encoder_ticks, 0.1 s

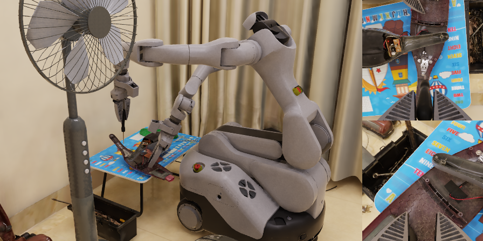R joints 27 8 -118 -82 128 -14 -49, 417 256 49, 36 30 -88, 65 -76 0, 38. L joints -42 45 94 -63 29 -71 -54, 591 255 239, 13 -9 -99, 3 100 -9, 25. Camera -689 1515 875, 56 -76 -34, -81 -59 0
2355,2137,709,1120,3500,1889,1492,38,1573,2562,3119,1326,2378,1243,1432,25

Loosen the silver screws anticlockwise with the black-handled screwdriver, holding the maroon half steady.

2356,2136,709,1118,3503,1892,1491,40,1572,2556,3122,1320,2405,1241,1449,0
